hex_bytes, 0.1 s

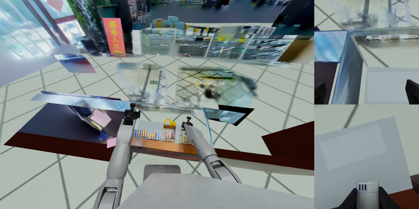R 326 986 396, 16 90 40, 93 0 -37, 24. L -229 726 439, -8 61 79, 99 17 -3, 89. Base. Camera 1003, -1 81 58, 100 1 0

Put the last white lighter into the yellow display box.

800800800800800800FFF80080080080080080001A800800800
